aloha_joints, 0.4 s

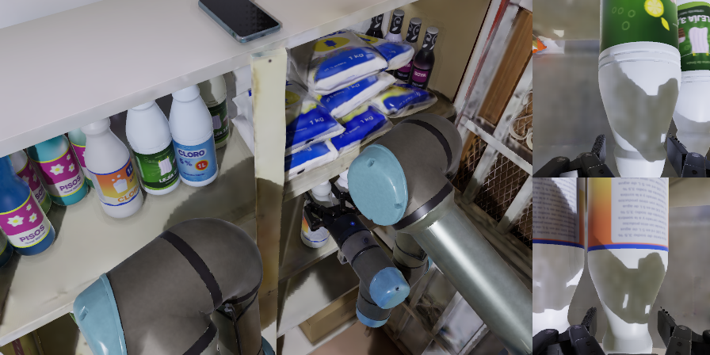R joints 101 -27 122 -272 -111 2, 573 -63 -154, 98 -16 -7, 16 99 0, 65. L joints 103 -34 126 -263 -103 3, 576 426 -136, 98 0 -17, 0 100 0, 66. Camera 20 443 712, 57 -36 -74, -54 -84 0
[1.794, -0.597, 2.206, -4.583, -1.797, 0.047, 0.75, 1.771, -0.464, 2.137, -4.750, -1.946, 0.038, 0.75]

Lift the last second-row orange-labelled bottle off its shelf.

[1.811, -0.595, 2.259, -4.637, -1.814, 0.050, 0.76, 1.803, -0.456, 2.179, -4.797, -1.986, 0.040, 0.75]
